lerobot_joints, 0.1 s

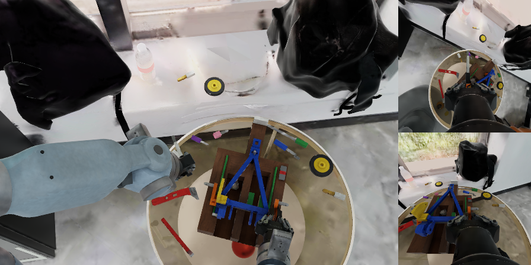R joints -143 -57 78 132 111 27 73, 436 -77 163, 74 10 -66, 14 -99 0, 9. L joints -106 -66 135 -129 133 -5 -27, 399 161 298, 33 -11 -94, 73 -60 33, 16. Camera 129 17 1232, 37 15 -92, 39 -92 0
{"right_j1.pos": -142.8, "right_j2.pos": -56.6, "right_j3.pos": 78.0, "right_j4.pos": 131.8, "right_j5.pos": 111.0, "right_j6.pos": 26.8, "right_j7.pos": 73.5, "right_grip.pos": 9, "left_j1.pos": -106.3, "left_j2.pos": -66.5, "left_j3.pos": 135.0, "left_j4.pos": -128.6, "left_j5.pos": 132.6, "left_j6.pos": -4.8, "left_j7.pos": -27.4, "left_grip.pos": 15}

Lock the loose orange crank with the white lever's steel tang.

{"right_j1.pos": -142.8, "right_j2.pos": -56.6, "right_j3.pos": 78.0, "right_j4.pos": 131.8, "right_j5.pos": 111.0, "right_j6.pos": 26.8, "right_j7.pos": 73.5, "right_grip.pos": 0, "left_j1.pos": -107.7, "left_j2.pos": -66.2, "left_j3.pos": 134.7, "left_j4.pos": -125.8, "left_j5.pos": 135.4, "left_j6.pos": 4.5, "left_j7.pos": -34.2, "left_grip.pos": 0}
